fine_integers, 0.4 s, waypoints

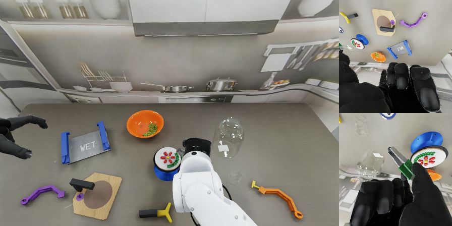R 458 -84 153, 19 31 -93, -90 44 -3, 20, tips -18 -133 176, -19 -171 174, -13 -137 112, 1 -131 102, 13 -132 90. L 370 332 311, -4 -62 -78, 93 27 -27, 94, tips -39 102 184, -38 216 180, 2 139 117, 13 138 107, 27 128 86. Camera 118 -33 696, 71 2 -70, 2 -100 -1
45831,-8443,15300,-14864,23721,2371,2016,-1840,-13316,17550,-1874,-17079,17398,-1305,-13669,11221,147,-13093,10235,1281,-13204,9022,37048,33188,31065,15135,22138,-8126,9400,-3899,10197,18383,-3784,21575,18003,213,13922,11709,1310,13788,10650,2675,12834,8643

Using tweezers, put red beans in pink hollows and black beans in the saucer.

43018,-11644,10826,-14508,23845,2368,1762,-1843,-13315,17551,-1894,-17113,17414,-1305,-13669,11221,149,-13092,10238,1280,-13204,9022,37048,33180,31067,15157,22113,-8135,9400,-3897,10192,18383,-3784,21575,18003,214,13922,11710,1312,13787,10654,2676,12834,8643
